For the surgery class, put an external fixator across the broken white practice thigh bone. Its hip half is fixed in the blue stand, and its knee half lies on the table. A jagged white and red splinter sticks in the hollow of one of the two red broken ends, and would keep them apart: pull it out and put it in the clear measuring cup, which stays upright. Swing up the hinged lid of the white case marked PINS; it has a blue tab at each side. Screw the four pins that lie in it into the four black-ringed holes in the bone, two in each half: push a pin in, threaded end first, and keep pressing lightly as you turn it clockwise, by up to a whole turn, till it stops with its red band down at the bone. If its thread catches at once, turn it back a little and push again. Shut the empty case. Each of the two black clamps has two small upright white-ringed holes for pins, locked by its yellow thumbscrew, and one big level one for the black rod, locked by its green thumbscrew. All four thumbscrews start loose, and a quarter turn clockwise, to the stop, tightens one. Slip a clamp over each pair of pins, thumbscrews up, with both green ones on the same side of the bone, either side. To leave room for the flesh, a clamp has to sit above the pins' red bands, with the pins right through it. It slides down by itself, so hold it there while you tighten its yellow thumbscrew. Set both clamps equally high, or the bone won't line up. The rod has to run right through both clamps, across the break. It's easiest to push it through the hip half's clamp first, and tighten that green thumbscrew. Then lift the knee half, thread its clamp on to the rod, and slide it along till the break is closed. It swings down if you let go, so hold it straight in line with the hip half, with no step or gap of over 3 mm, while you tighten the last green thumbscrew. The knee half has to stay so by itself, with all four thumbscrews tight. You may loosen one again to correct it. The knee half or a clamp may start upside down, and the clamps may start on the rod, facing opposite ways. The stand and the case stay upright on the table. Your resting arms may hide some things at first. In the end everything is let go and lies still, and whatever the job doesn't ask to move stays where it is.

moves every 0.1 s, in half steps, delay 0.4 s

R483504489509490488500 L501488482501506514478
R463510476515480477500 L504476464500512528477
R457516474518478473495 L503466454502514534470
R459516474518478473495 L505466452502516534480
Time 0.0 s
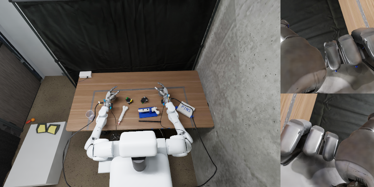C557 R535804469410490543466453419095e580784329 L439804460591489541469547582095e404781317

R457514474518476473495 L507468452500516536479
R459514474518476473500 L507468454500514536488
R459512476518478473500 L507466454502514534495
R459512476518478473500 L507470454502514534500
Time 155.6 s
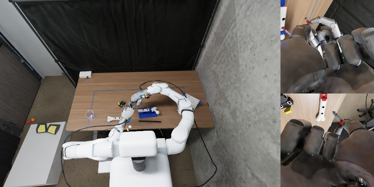C557 R478794401482585450592495460004e576737374 L476788396494576564520438576005e377756305

hold
hold
hold
hold
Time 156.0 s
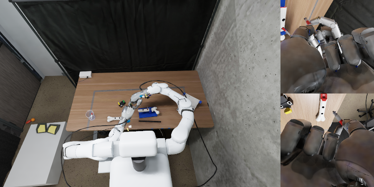C557 R478794401482585450592495460004e576737374 L476788397494576564521438576005e377757305

R500500502500500500522
R500500502500500500522
R500500500500500500510
hold
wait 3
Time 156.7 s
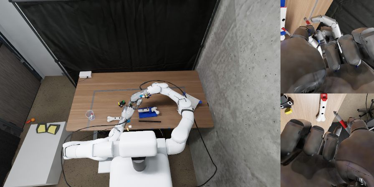C557 R478794401482585450591495460021e576737374 L476788397494576564521438576005e377757305

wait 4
R507486522
R516472545
R541478546506502498500
R562492534512502495500
R577504514512502493500 L514504509490498501498
R574506500514502495500 L525510519480496505498
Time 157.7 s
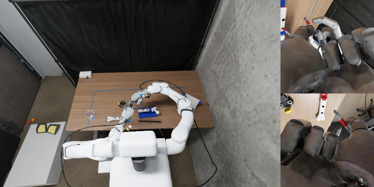C557 R479791404482584449592496460021e576736374 L476788397494576564521438576005e377757305

R573510492514500495500 L536500528480498505498
R548504493508500498500 L529488524490500501498
R546504493508500498500e542506472 L527490524492500502498
R561510489512500497500e550506465 L529504524484498505498
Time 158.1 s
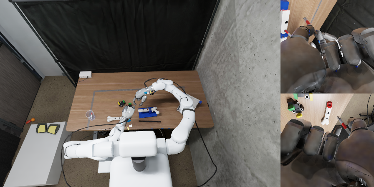C557 R493792408485589457591495459021e581733373 L478791398491582557521446581005e379759308

R573512490514502495500 L534502530480498505498
R548506493508502496500 L527492526490500503498
R546506493508500498495 L525492525490498503498
R559510491512500497495 L529506524482498505498
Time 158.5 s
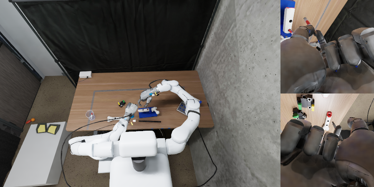C557 R504794407488593464591496459021e590732368 L483792401488588547521456587005e384764317

R575514490514502495500 L534502532480498505498
R548506493508500496500 L523494527490498503498
R548506493508500496500 L523496525492498504498e538508538
R561510491512500497500 L527508524484498505498
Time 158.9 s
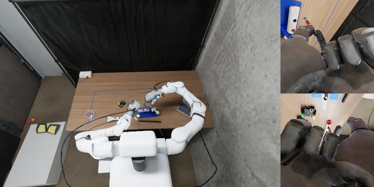C557 R515796406491596472591496458019e598732362 L489794405484593535521469593005e392768327

R577514492514502495500 L531510528482498505498
R548508493508502496500 L521500525490498503498
R546506497508500496500 L517508519492498504498
R558510499512500495500 L517520517490500503498
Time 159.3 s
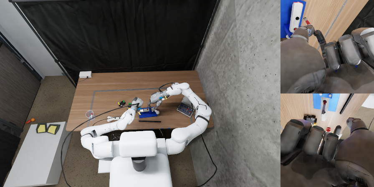C557 R527798404494598480590497457019e605731355 L494796409481595523521481596005e400769336

R574514502516502495500 L519526517488500503498
R548508501510500499500 L513518513492498502498
R546506503510500497500 L511520511494498502498e513488523
R557510511514500495500 L511530511492500504498e511486523
